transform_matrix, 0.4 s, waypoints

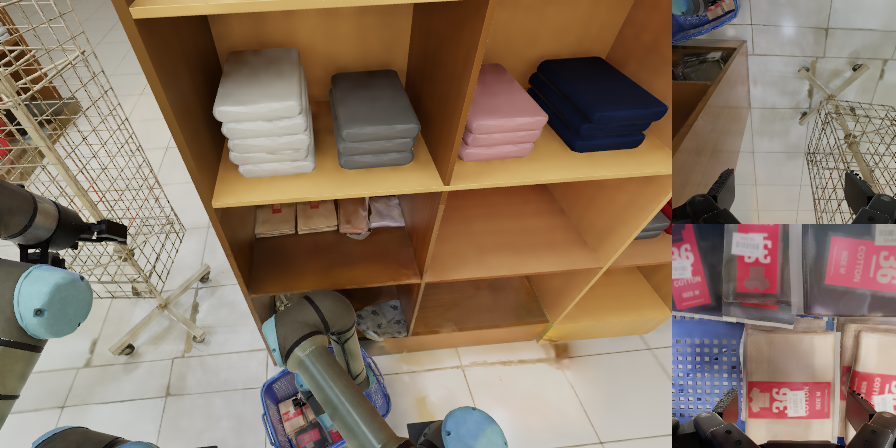R 301 29 -524, 5 2 -100, -39 92 0, 88. L 374 375 414, 47 3 -88, -3 100 1, 88. Camera -110 -64 951, 66 -4 -75, -9 -100 -3
right matrix: -0.919 -0.390 0.051 0.301 -0.389 0.921 0.022 0.029 -0.056 0.000 -0.998 -0.524; gripper: 0.088
left matrix: -0.883 -0.033 0.467 0.374 -0.023 0.999 0.027 0.375 -0.468 0.013 -0.884 0.414; gripper: 0.088

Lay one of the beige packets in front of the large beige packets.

right matrix: -0.923 -0.380 0.052 0.301 -0.380 0.925 0.012 0.028 -0.053 -0.009 -0.999 -0.546
